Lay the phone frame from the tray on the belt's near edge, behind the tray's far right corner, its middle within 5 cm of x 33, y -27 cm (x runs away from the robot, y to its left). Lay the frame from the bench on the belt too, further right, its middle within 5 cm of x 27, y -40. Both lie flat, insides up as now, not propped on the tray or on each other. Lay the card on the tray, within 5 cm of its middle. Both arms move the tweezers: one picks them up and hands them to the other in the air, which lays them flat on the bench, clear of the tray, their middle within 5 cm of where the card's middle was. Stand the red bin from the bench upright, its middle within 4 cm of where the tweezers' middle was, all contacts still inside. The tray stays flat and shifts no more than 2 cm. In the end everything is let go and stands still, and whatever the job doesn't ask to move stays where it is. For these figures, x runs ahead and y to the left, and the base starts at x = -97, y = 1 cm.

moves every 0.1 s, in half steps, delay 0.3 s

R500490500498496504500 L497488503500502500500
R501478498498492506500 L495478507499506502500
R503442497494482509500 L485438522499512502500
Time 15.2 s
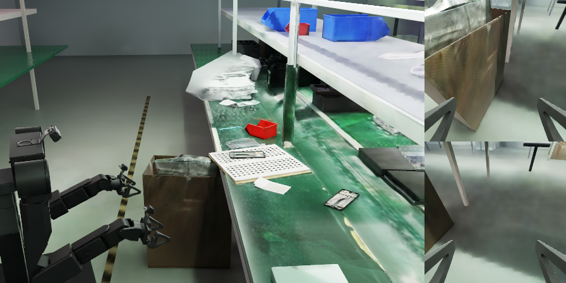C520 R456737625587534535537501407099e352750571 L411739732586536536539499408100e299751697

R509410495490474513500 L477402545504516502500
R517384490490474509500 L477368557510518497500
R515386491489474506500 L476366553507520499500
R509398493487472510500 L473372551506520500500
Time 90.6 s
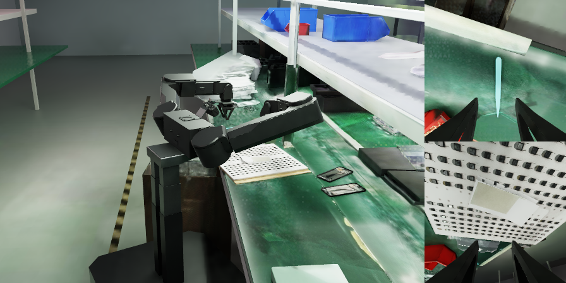C520 R558671713482594528415500447041e580605626 L522683834501600500466500594045e449622805

L486526504500500500495
L486540501
L489546499
L496544495
L495544493
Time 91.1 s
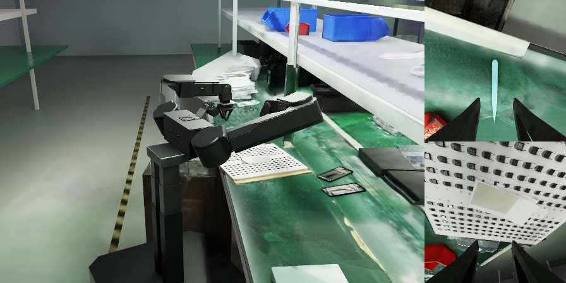C520 R558671713482594528415500447041e580605626 L520686836502600500464500593040e448624806

L495538493
L496534491
L497528494e500518504
L497522492e500518504
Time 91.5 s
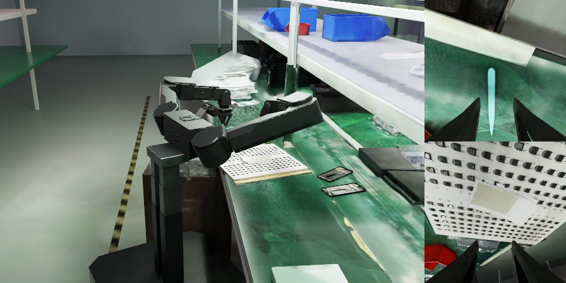C520 R558671713482594528415500447041e580605626 L520694837502600500464500593040e448626806

L503514490
L505502494
L504502493500502500460
L504500493500502500460
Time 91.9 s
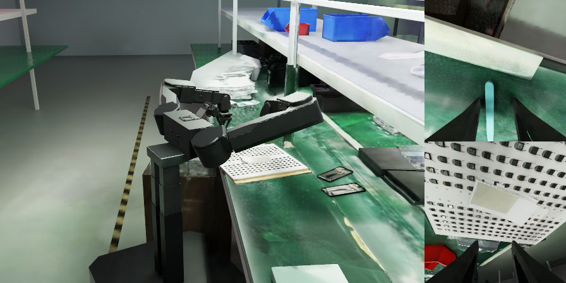C520 R558671713482594528415500447041e580605626 L519699836500600500464500593040e448629807

L504502493500504500475
L502502492500504500494
L502502492499502502495
L502500492499502502495
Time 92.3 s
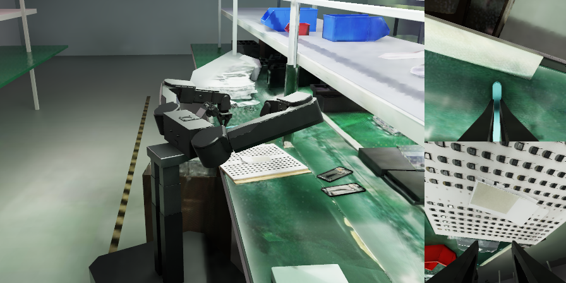C520 R558671713482594528415500447041e580605626 L519699837501600500464500593006e448629807

L504480493
L504458493
L506416497
L512378504501500494495
L517376507504500488495
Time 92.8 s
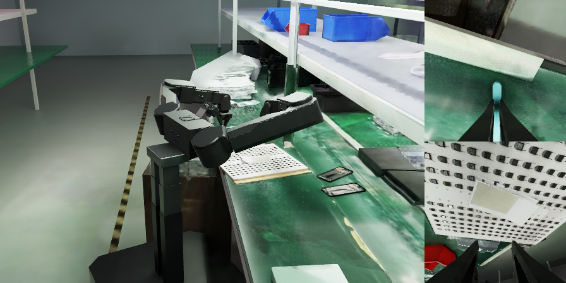C520 R558671713482594528415500447041e580605626 L517699835497600499465500594006e448628807

L514400507503498490495
L508442506
L506466510
L506484505
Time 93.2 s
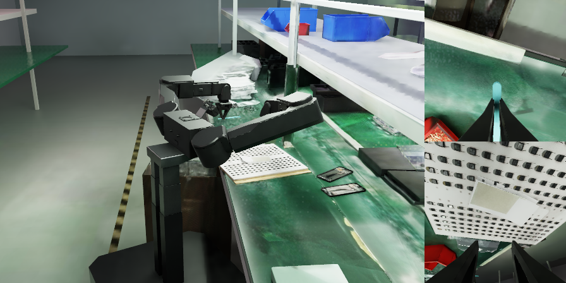C520 R558671713482594528415500447041e580605626 L518683835498600499466500594006e446624806

L504488505
L504486505
L504486505
L505486503
L506486501
L502492501
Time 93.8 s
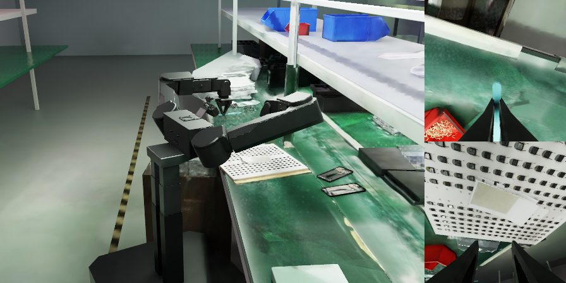C520 R558671713482594528415500447041e580605626 L518679835499600500465500594006e446621805

L499496502
hold
hold
hold
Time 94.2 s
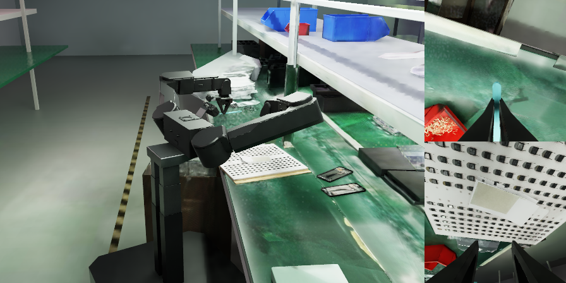C520 R558671713482594528415500447041e580605626 L519677836500600500465500594006e446620804

L502498492500504500495
L504498484500510500495
L512500459500524500495
L517502437500534500495
L520500423500540500495
L520498423500542500495
L523496422501544498495
L526494421501544498495
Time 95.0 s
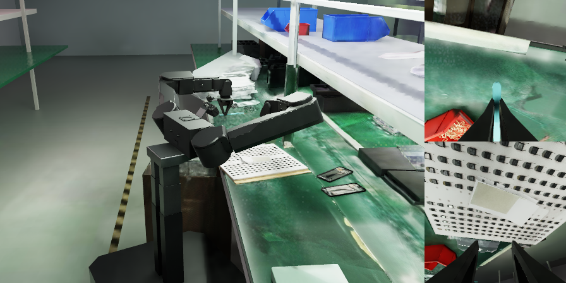C520 R558671713482594528415500447041e580605626 L521677827499600500483500599006e446620804

L527494419501544498495
L527494419501542498495
L524496420501542498495
L525498418500544500495
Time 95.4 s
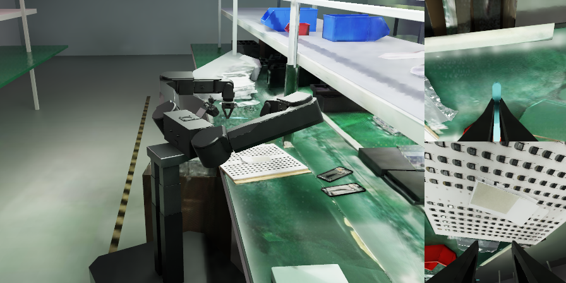C520 R558671713482594528415500447041e580605626 L524678815499600500508500600006e447619804

L522500419500544500495
L523502417500542500495
L520502420500542500495e536476492
L520504418499544502495e541474490
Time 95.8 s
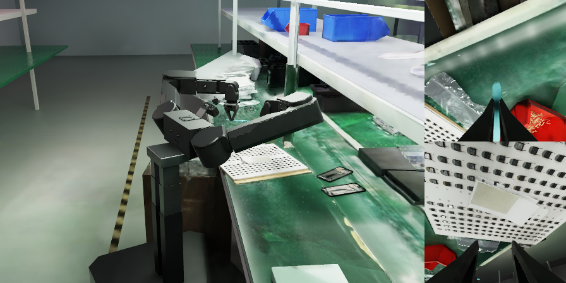C520 R558671713482594528415500447041e580605626 L529676800500600501538499592006e452617803

L514506422500542504495
L516500422500542500495
L516502422500542500495
L520502420500542500495
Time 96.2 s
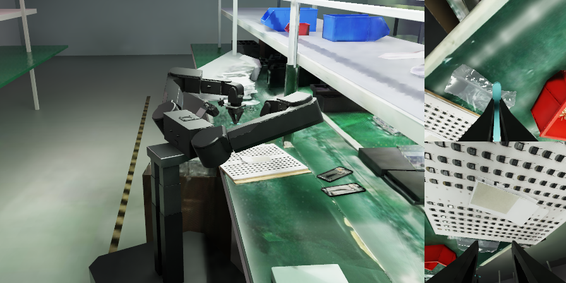C520 R558671713482594528415500447041e580605626 L533677787500600500560500580006e458613802

L520504420500536500495e556474480
L516510422501532503495e557474478
L511512427504522505495
L516504427502510501495
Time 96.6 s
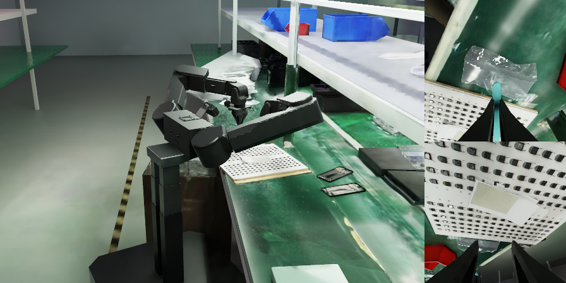C520 R558671713482594528415500447041e580605626 L537675773502600499578499562006e466610799

L513502423502508501495
L515500420500508500495
L514500417500506500495
L513500419
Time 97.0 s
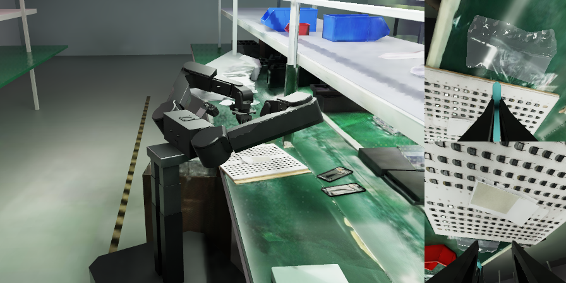C520 R558671713482594528415500447041e580605626 L541677760500600501584500555006e477606795

L511500424498508499495
L510500433498508499495
L506500446e534482470
L504502454e528482472
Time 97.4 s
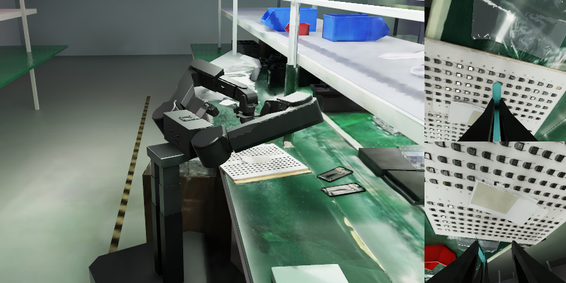C520 R558671713482594528415500447041e580605626 L545677746500600501584499554006e486602789

L502500467
L499502472
L497502476
L497502476
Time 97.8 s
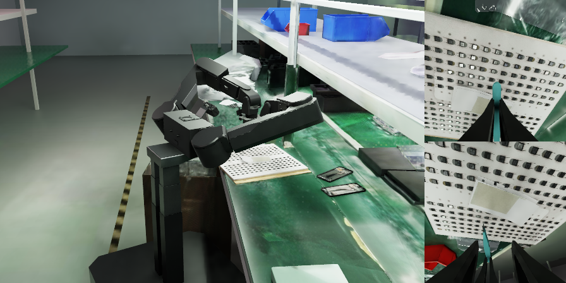C520 R558671713482594528415500447041e580605626 L547676736501600500585499553006e492599784

L499502477
L497500480
L497500480
L498498478
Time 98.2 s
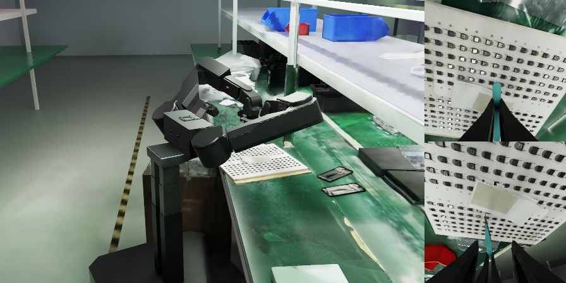C520 R558671713482594528415500447041e580605626 L548677733500600501585499553006e495598782

L497498480
L497498485
L496498491
L496498491
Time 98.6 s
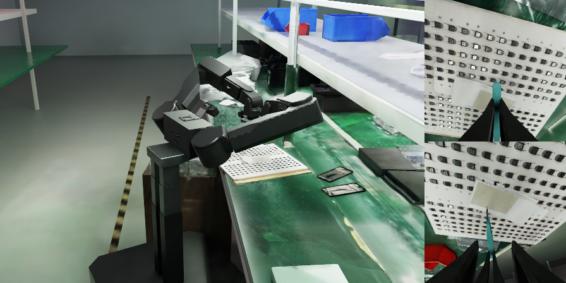C520 R558671713482594528415500447041e580605626 L549677731500600501585500553006e496598780

L496498491
L496500491
L496500491
L497500494
hold
